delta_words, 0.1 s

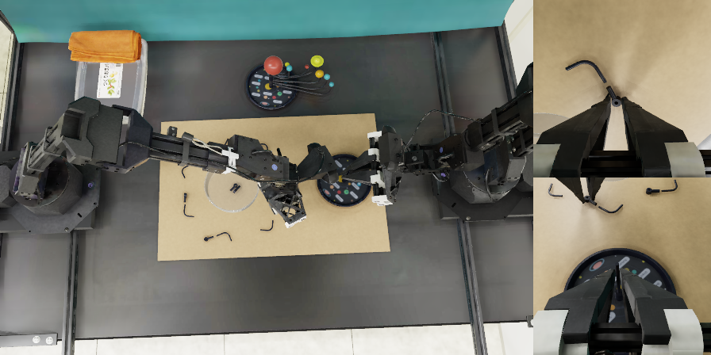R 163 1012 314, -86 51 -1, 0 1 100, 1. L 14 1048 265, 0 100 -1, 47 -1 -88, 8. Camera 1066, -1 96 29, 100 1 0

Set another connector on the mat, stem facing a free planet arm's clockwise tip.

R tipaway 0 close 1 L up 1 tipaway 0 close 4
